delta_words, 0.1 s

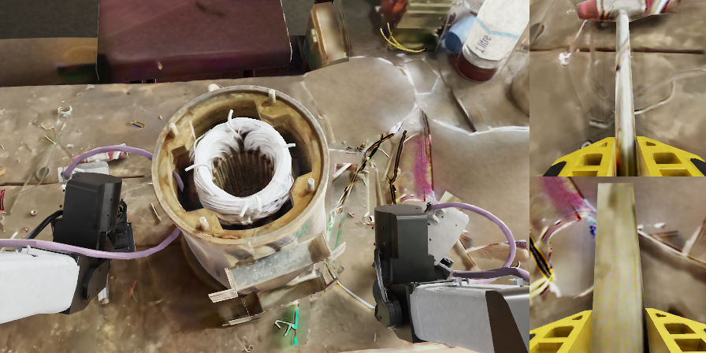R 277 702 340, 46 65 60, 81 -2 -59, 33. L -208 702 380, -18 70 69, 98 3 21, 13. Camera 720, 5 83 56, 100 -6 0

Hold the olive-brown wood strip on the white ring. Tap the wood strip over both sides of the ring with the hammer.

R down 1 near 2 tipaway 0 close 33 L down 2 near 3 tipaway 0 close 13
